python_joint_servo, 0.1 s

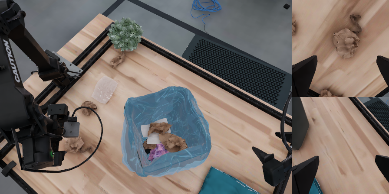R joints -49 47 46 -48 -16 -17, 153 -271 194, 31 60 -74, 89 -45 0, 79. L joints -36 90 67 -65 -2 -75, -164 235 103, 1 -1 -100, -78 -63 1, 79. Camera -110 -60 710, 33 25 -91, 57 -82 -1
right.servo_j([-0.853, 0.823, 0.798, -0.839, -0.277, -0.297])
right.gripper.move(0.079)
left.servo_j([-0.625, 1.575, 1.171, -1.135, -0.031, -1.316])
left.gripper.move(0.079)

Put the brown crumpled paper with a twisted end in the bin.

left.servo_j([-0.576, 1.638, 1.124, -1.027, -0.025, -1.150])
left.gripper.move(0.080)
